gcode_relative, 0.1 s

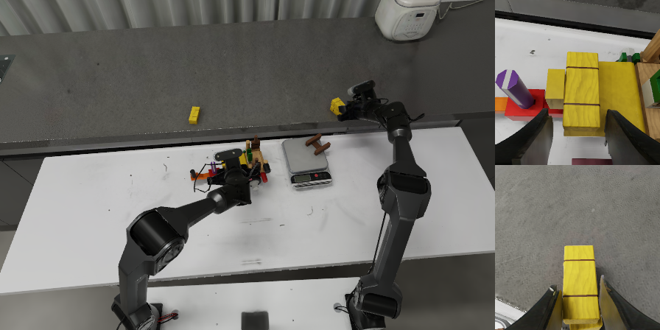R 614 -349 147, 72 34 -60, 43 -90 1, 28. L 412 52 92, 71 13 -69, 16 -99 -1, 39. Camera -98 10 933, 53 -1 -85, -5 -100 -2

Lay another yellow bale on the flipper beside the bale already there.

T1 G91 G1 X0.0 Y-1.1 Z3.8 A0.0 B0.3 C0.1 S22.5
T2 G91 G1 X-3.8 Y-1.3 Z4.9 A0.0 B0.0 C0.0 S39.6
